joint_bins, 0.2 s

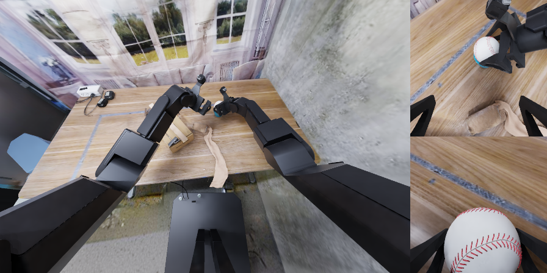R joints -40 5 23 -42 -14 27 30, 738 -68 65, 58 48 -66, 63 -78 0, 75. L joints 32 -12 -30 83 29 -13 -61, 651 39 178, 53 -47 -71, -67 -74 0, 99. Torso joints 0. Base. Camera 218 24 589, 50 0 -86, 0 -100 0

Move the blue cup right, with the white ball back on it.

128 128 128 128 128 127 129 254 128 128 128 128 128 128 128 254 128 128 128 128
